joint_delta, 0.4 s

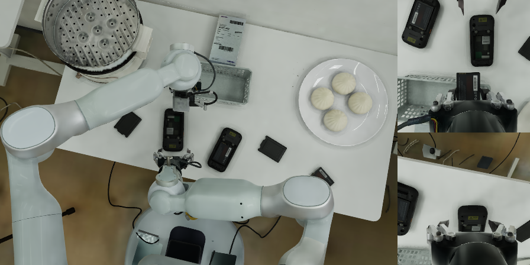R joints 4 81 -80 100 -58 -8 -74, 393 101 51, 46 9 -88, -16 99 2, 84. L joints -23 -66 73 -71 14 -30 69, 573 97 135, 6 1 -100, -16 99 0, 49. Camera 317 -4 1233, 12 3 -99, 22 -98 -1

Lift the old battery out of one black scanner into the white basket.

R526432556512591549515494 L494427522630508454460489
